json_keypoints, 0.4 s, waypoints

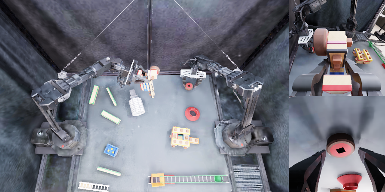R 330 -257 26, -26 4 -97, -15 -99 0, 58. L 261 10 248, -26 -91 -33, -95 19 24, 31. Camera -188 18 1056, 40 2 -92, 0 -100 -2
{"right": {"points": [361.1, -261.6, 142.0, 336.0, -218.6, 26.0, 324.6, -296.0, 26.2]}, "left": {"points": [292.2, 119.4, 287.1, 236.9, 15.1, 253.8, 285.7, 5.6, 241.8]}}

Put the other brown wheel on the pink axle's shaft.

{"right": {"points": [360.3, -261.6, 125.9, 333.9, -218.6, 10.0, 321.7, -297.0, 10.9]}, "left": {"points": [292.3, 119.4, 287.1, 251.8, 12.2, 250.2, 270.8, 8.5, 245.5]}}
